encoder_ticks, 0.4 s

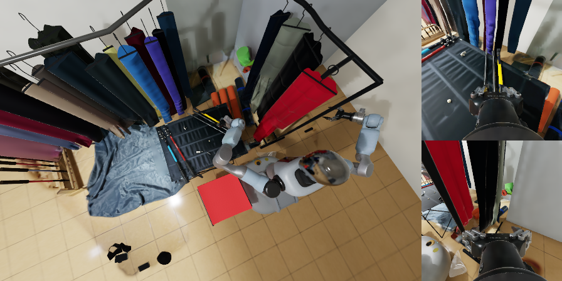R joints -112 40 107 92 30 -25 -80, 294 -580 212, 71 39 -59, 48 -88 0, 104. L joints 138 55 -88 -91 -148 -15 -67, 642 267 75, 55 36 -75, 56 -83 0, 34. Camera 219 509 1412, 21 -9 -97, -42 -91 0
778,2506,3268,3097,2391,1759,1136,104,3614,2674,1048,1016,359,1881,1286,34

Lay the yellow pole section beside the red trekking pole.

778,2506,3268,3097,2391,1759,1136,104,3637,2702,1020,1013,366,1856,1246,35
